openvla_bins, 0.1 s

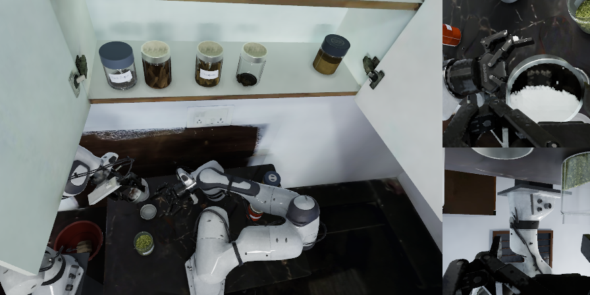R -294 271 1178, -83 55 -11, 55 74 -38, 87. L -350 197 1095, 54 57 62, -81 55 20, 78. Camera 1277, 12 -57 -81

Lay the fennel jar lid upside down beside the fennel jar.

128 116 127 125 128 137 255 126 120 133 132 142 123 174
